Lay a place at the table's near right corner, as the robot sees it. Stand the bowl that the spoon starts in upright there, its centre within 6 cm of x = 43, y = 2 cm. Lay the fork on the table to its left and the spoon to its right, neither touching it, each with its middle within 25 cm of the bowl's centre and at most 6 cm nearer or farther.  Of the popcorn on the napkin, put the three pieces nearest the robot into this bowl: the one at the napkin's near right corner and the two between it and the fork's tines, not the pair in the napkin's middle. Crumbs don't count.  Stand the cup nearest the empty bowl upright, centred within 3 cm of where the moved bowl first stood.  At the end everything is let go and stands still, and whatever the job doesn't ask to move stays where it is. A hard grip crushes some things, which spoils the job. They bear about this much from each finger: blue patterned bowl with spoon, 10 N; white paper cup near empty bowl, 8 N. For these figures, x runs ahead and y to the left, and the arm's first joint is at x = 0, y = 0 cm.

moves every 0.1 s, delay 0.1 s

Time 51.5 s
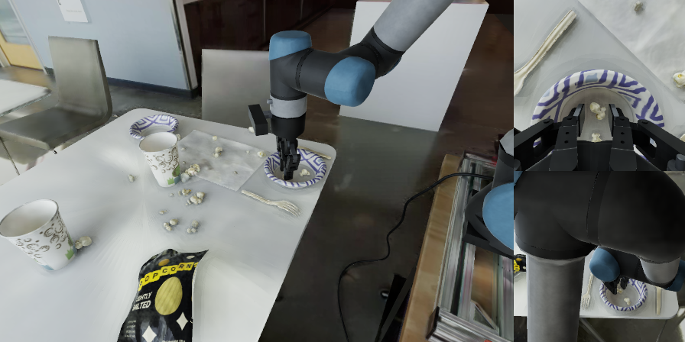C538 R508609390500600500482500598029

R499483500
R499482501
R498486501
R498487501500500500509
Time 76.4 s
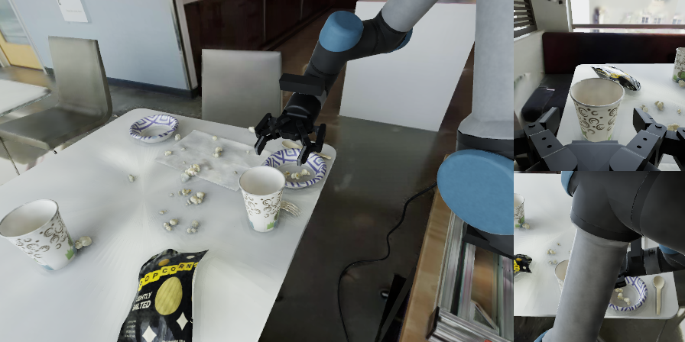C538 R501584368456531415411500546085

done
